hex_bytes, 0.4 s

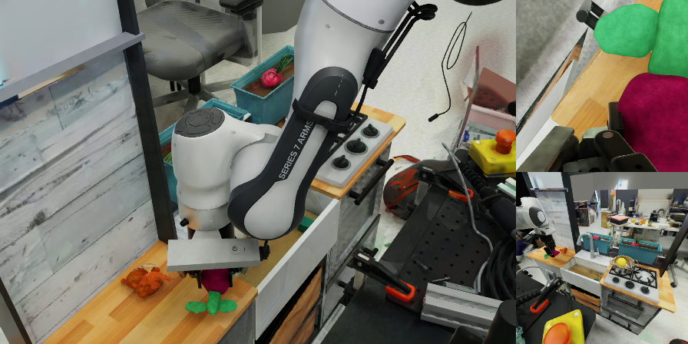R -76 761 626, 0 100 1, -100 0 -5, 51. Camera 944, 0 63 77, 100 0 0

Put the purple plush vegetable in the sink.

7867AB83F7F6805798E06
